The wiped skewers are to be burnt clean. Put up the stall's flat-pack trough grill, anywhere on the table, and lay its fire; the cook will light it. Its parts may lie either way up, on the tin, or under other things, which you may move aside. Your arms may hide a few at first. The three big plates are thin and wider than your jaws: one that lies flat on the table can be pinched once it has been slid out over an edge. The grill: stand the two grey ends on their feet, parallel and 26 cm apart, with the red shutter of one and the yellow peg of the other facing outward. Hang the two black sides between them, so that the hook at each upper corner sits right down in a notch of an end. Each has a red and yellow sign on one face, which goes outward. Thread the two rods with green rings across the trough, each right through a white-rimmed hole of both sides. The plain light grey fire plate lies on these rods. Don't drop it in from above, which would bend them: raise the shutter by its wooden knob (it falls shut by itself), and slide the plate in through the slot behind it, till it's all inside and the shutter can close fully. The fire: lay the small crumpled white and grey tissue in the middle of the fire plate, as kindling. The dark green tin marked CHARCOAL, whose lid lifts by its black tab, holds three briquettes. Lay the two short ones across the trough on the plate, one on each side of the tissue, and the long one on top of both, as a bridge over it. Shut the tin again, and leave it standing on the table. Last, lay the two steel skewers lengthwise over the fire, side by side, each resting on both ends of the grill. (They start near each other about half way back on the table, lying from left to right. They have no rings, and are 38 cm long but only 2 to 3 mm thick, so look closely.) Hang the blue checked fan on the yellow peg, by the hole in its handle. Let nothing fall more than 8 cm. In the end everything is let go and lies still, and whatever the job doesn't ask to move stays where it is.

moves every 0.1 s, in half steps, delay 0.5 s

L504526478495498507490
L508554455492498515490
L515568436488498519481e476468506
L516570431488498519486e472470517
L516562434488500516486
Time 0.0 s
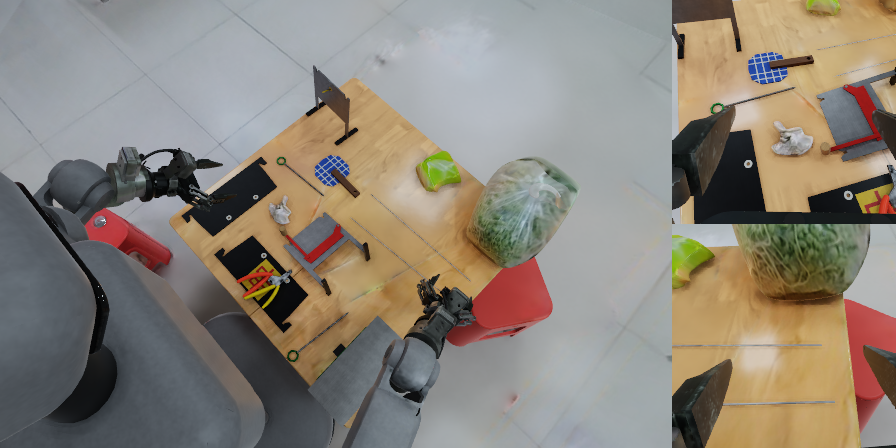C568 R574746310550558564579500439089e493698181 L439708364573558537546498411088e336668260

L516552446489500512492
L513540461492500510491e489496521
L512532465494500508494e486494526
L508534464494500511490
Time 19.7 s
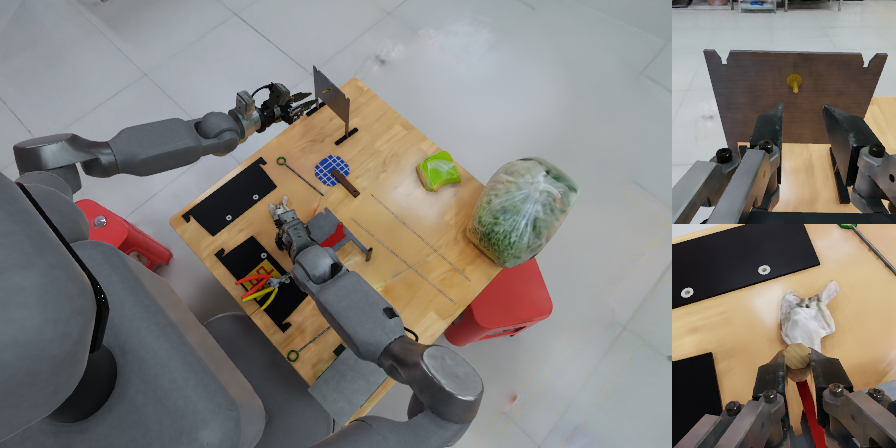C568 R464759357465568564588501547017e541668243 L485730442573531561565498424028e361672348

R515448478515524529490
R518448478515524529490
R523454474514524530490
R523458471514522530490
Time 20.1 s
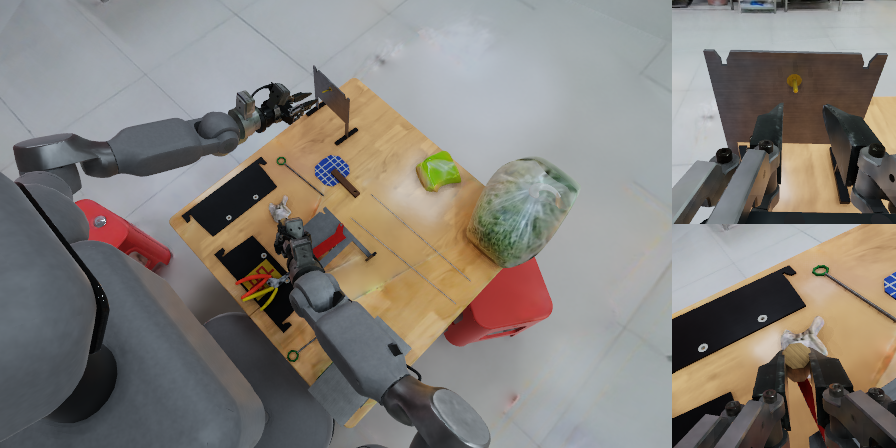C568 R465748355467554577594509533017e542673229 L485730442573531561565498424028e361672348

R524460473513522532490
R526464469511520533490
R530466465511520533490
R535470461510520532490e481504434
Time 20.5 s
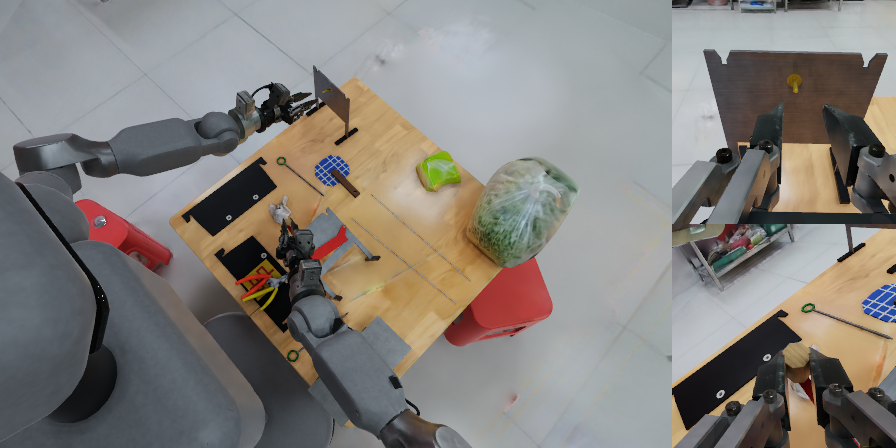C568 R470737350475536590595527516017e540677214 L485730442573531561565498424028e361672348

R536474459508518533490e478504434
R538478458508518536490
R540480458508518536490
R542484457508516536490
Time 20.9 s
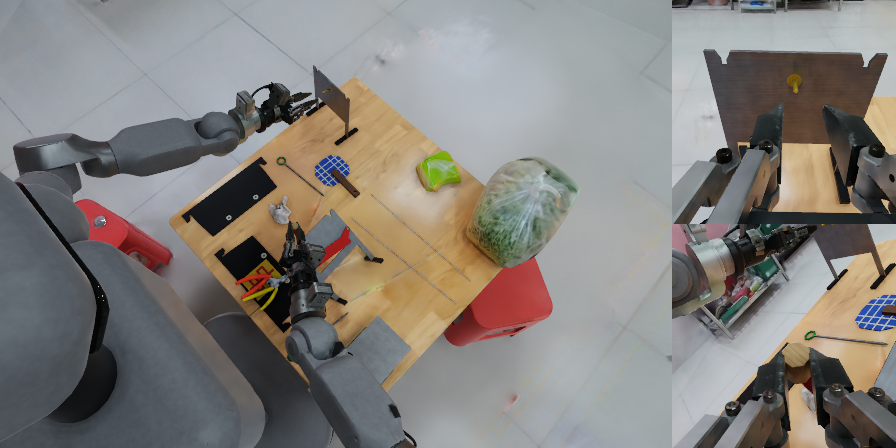C568 R475729345482522596588547505017e538678202 L485730442573531561565498424028e361672348

R542486457508514536490e471496435
R543490456505512536490e467496433
R543492456505512539490
R545494457507512537490
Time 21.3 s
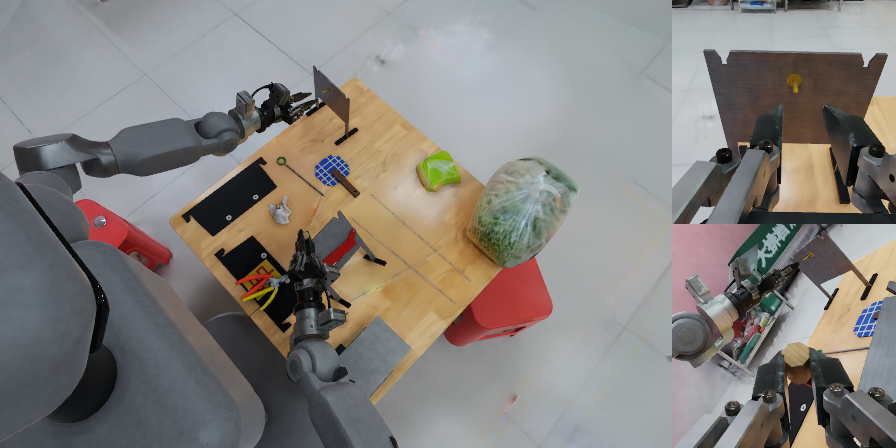C568 R482723337491512599574567499017e534678190 L485730442573531561565498424028e361672348

R543496456505510536490
R542500457504508534490e476486449
R539504460504506531490e474488453
R527504476503506519490
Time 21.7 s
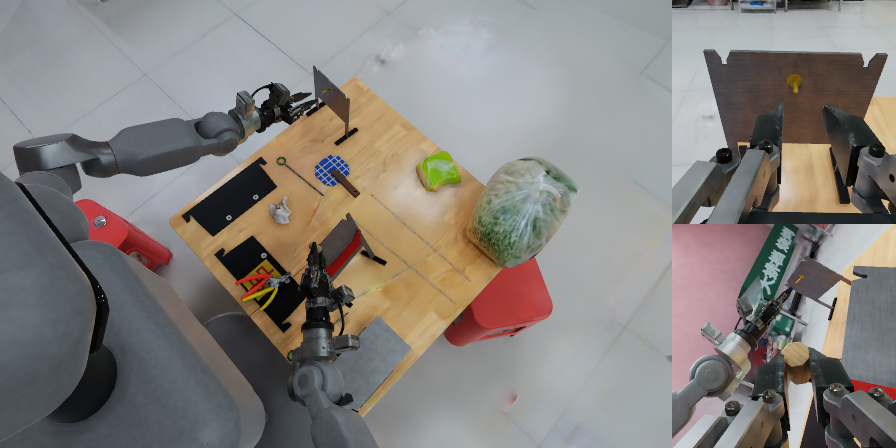C568 R490721328497506600553585496017e530677178 L485730442573531561565498424028e361672348

R525506480501504516490
R524508479502502520490
R522508477502502517490
R513506488501502510490
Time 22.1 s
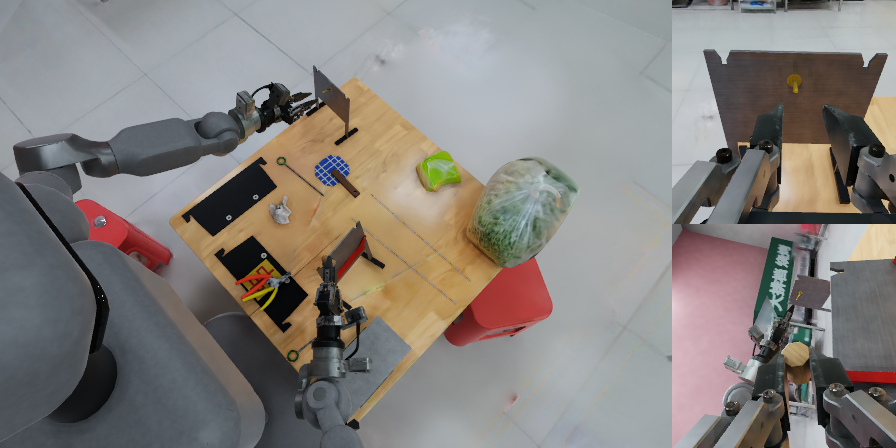C568 R497720319502502600529596497017e527673169 L485730442573531561565498424028e361672348

R512506489500500508490
R512506489501500510490
R515506489501502510490
R513506491501502510490
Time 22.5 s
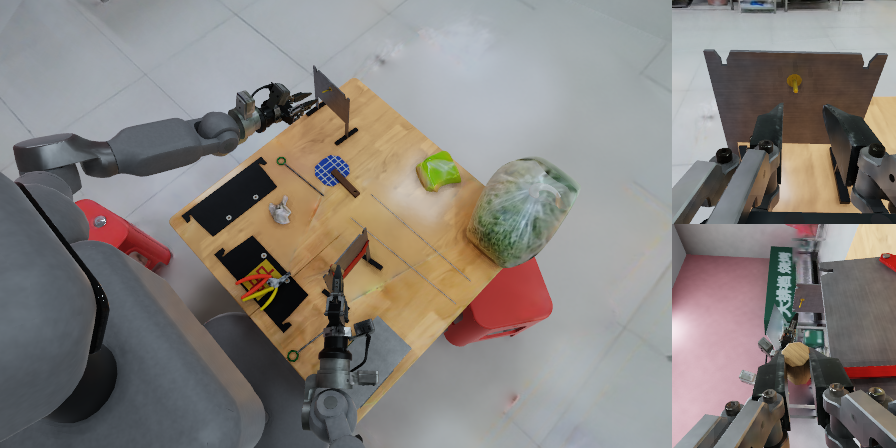C568 R502720315504501600515599499017e525671165 L485730442573531561565498424028e361672348

R512504489501500510490
R513504488500500508490
R512502492
R506500497
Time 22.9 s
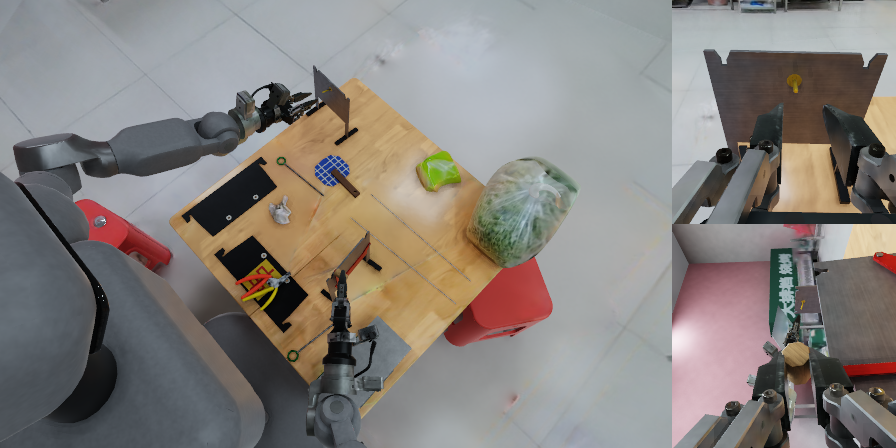C568 R504721312505500600508600500017e525670164 L485730442573531561565498424028e361672348

hold
hold
hold
hold
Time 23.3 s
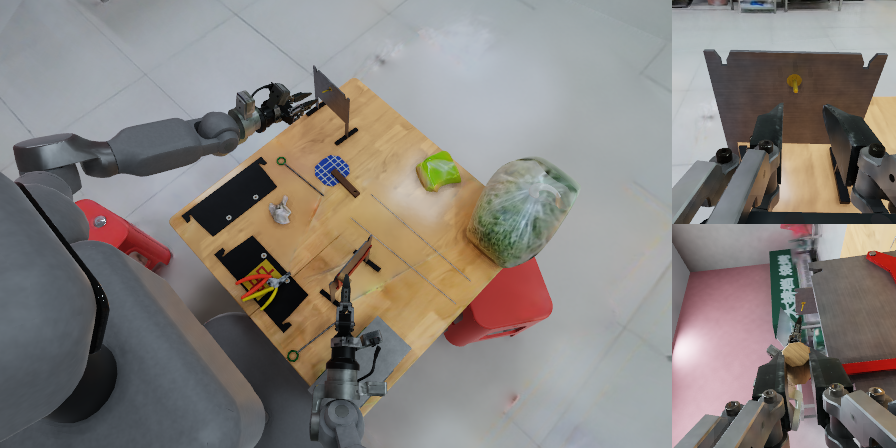C568 R506721310505500600501600500017e525669162 L485730442573531561565498424028e361672348

hold
R504498502501502501520
R504496502503502500520
R502494466499500499517
R501494432496498496506
R505488437482494489500
R508480461471492483500
R517464492471490480500
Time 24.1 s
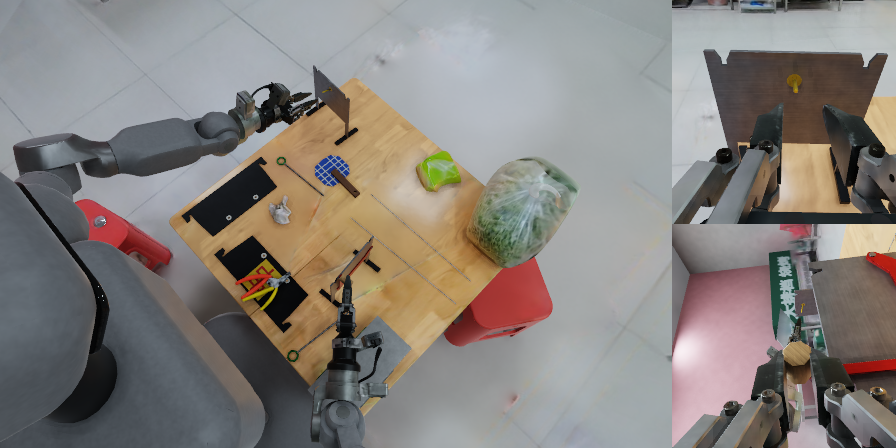C568 R506721310505500600501600500023e525667161 L485730442573531561565498424028e361672348

R526464514474488480500
R529464523476488479500
R527466521474490477500
R520468519474490477500
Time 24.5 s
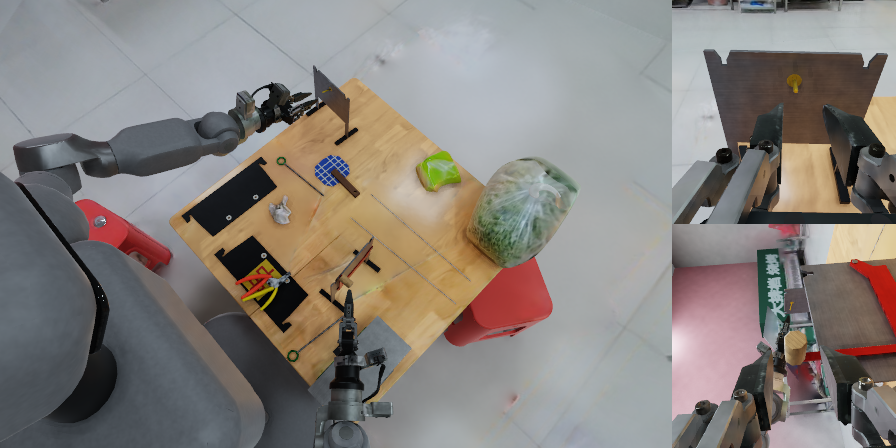C568 R507721300503509600506599491034e528657157 L485730442573531561565498424028e361672348

R513470518473488479500
R510476518473488479500
R510474520474488477500
R507478523476488479500
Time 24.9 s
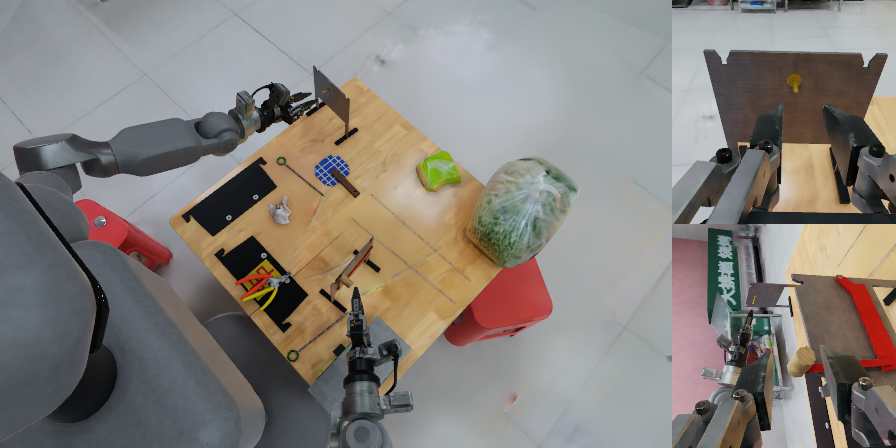C568 R512718300498531595521593470034e535644155 L485730442573531561565498424028e361672348

R504480529476488479500
R500484530477490480495e512562546
R497484532478490482495
R494488529482490484500
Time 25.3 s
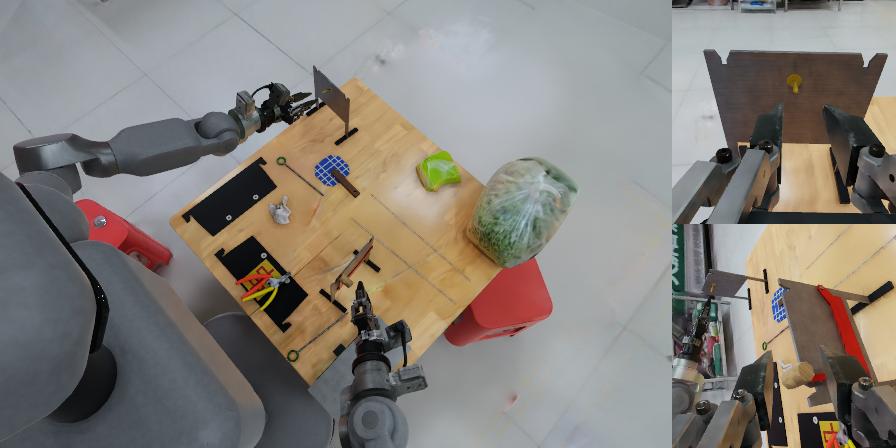C568 R514716302497552585537580452034e538639157 L485730442573531561565498424028e361672348

R496488528487492485500
R493496522486494488500
R490500522485492489500
R490502522483492491500
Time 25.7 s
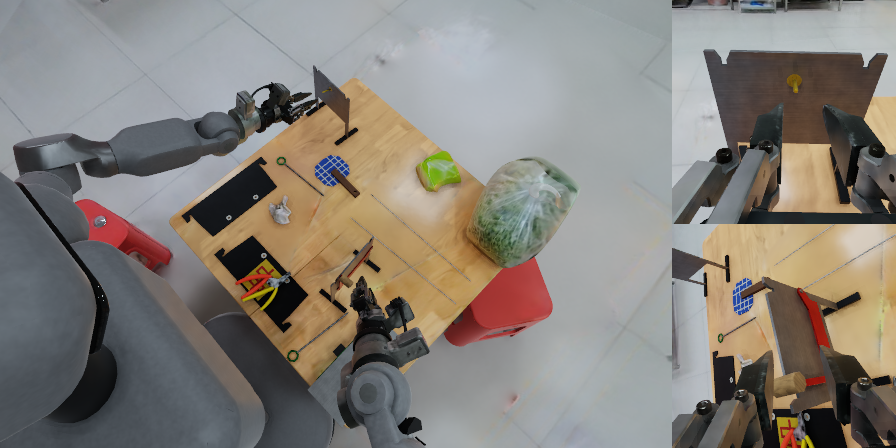C568 R516716304500570572552561440033e540647164 L485730442573531561565498424028e361672348

R492502524485494489500
R490502522486494488500
R489504521486492491500
R488506522483492491500
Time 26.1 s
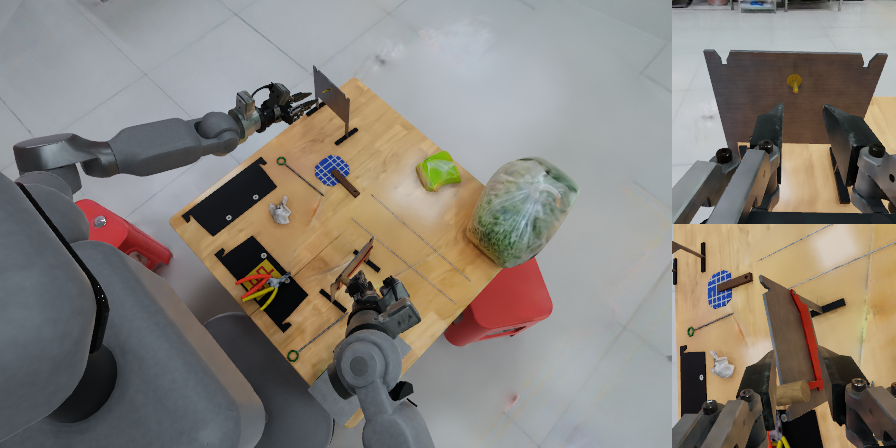C568 R515716307505578562561547436030e543657175 L485730442573531561565498424028e361672348

R490508522484494488500
R486508523486492491500
R488508519488494492500e523480571
R489514523484494488500e526472592
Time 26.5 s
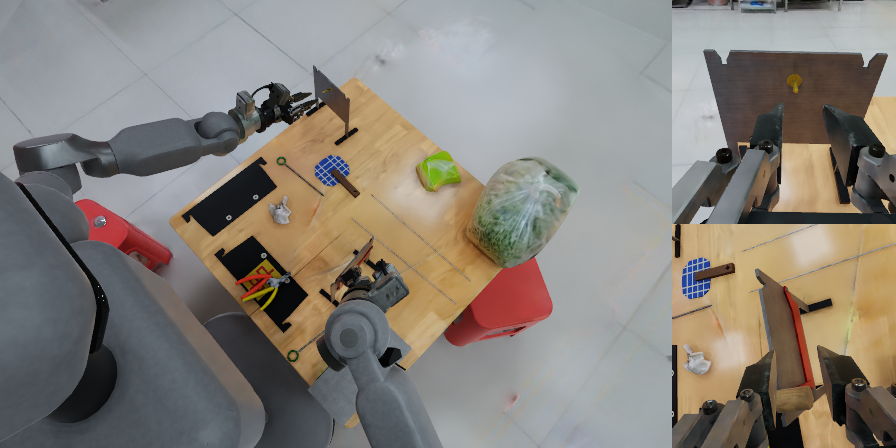C568 R514717310509585552567534434030e545664189 L485730442573531561565498424028e361672348

R489516526478490482500
R483518529479490486500
R492514526484492485500e532408614
R499510520488494487500e520424587
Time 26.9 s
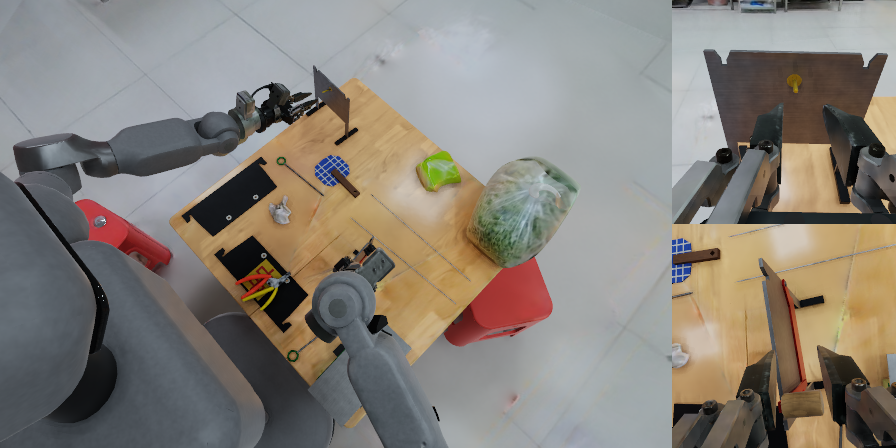C568 R513720313513590543571522433030e546667205 L485730442573531561565498424028e361672348

R501506516491494490500
R500504508496498496500
R498502504e502486514
Re504486507
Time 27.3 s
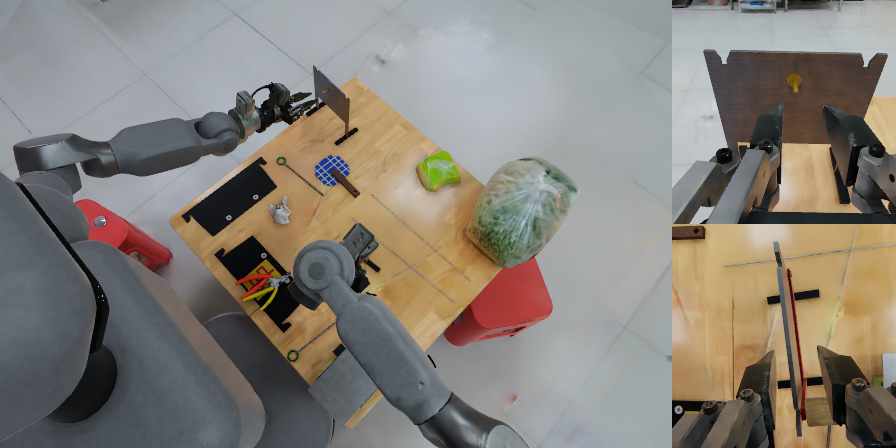C568 R509723316518593530576506435030e552658223 L485730442573531561565498424028e361672348

hold
hold
hold
R504514504
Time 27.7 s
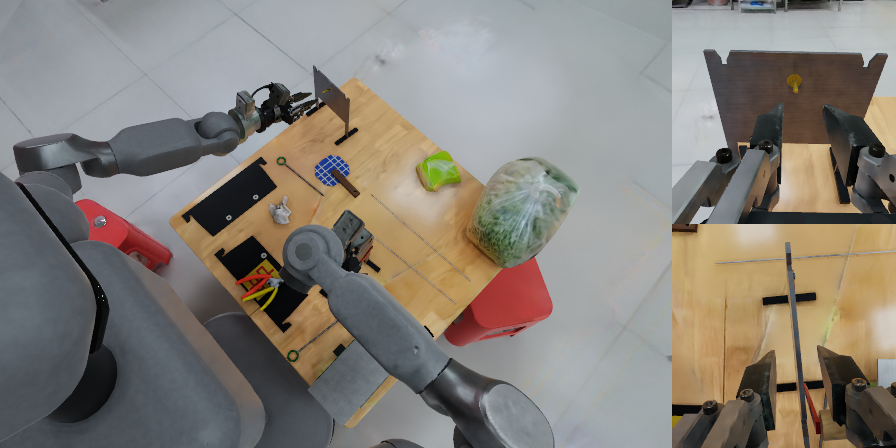C568 R509725319522594526577499437030e554650234 L485730442573531561565498424028e361672348

R508530509
R507526505e505472514
R504526502e507460520
R512520508
R511522503
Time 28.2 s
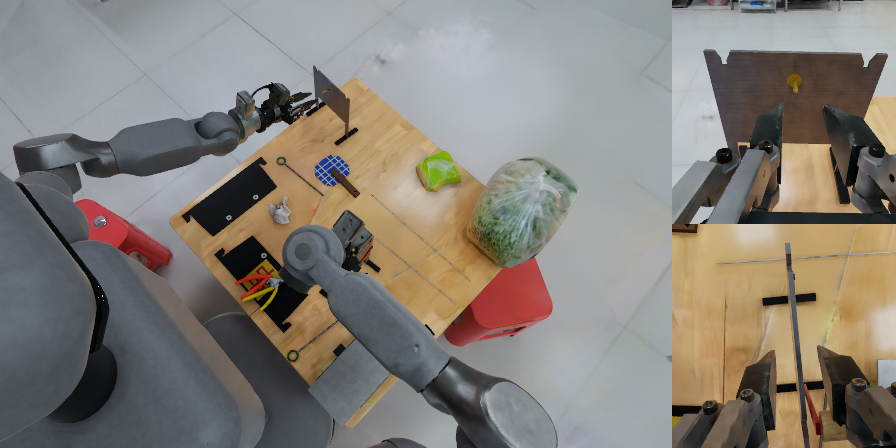C568 R509725319523594527577499437030e554648235 L485730442573531561565498424028e361672348

R504514502e503472516
R501514501e505464520
R510510505
R508514503
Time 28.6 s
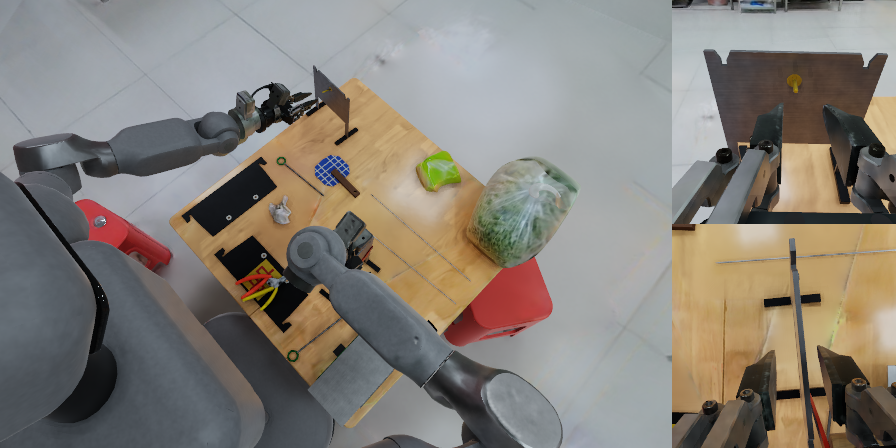C568 R510730320522594527577500437030e555645237 L485730442573531561565498424028e361672348

R506514503
R503516503e501476516
R501514501e502468520
R507502502499500499469
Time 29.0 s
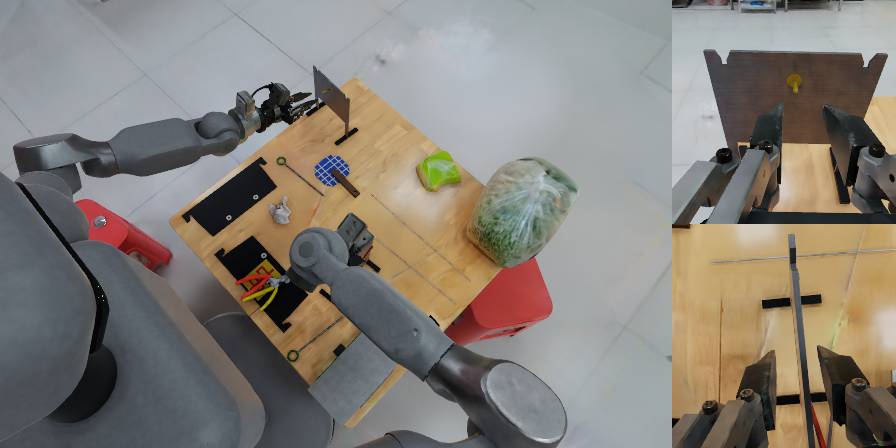C568 R511733321522594526577500437030e555641239 L485730442573531561565498424028e361672348

R506500500500502500469
R503500500500500500479
hold
hold
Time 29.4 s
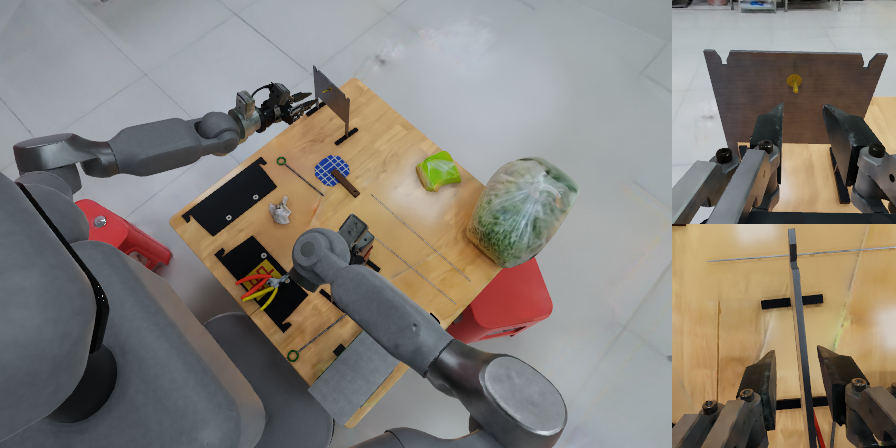C568 R511736322522594526577500437030e555639241 L485730442573531561565498424028e361672348

hold
hold
hold
hold
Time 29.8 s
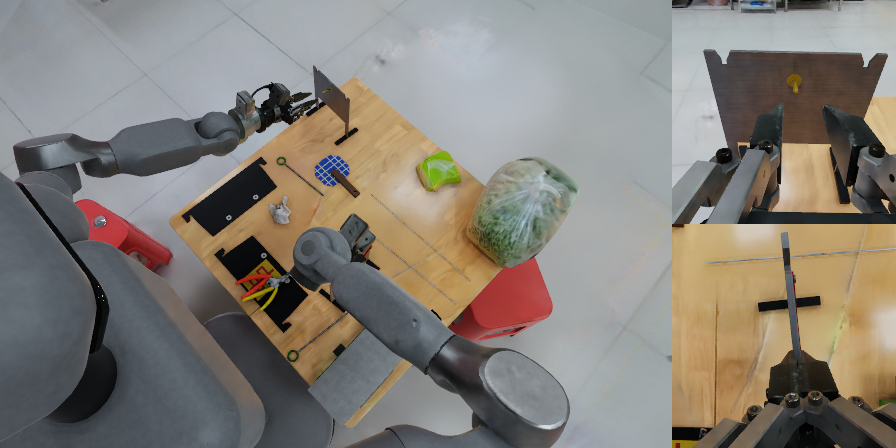C568 R512736322522594526577499436004e556637242 L485730442573531561565498424028e361672348

hold
R499474501
R496448504
R492432518503502500497
R489434526e500448524
R496448520e502446517
R509460510504500499497
R530484492
R541500482503504500497e515478463
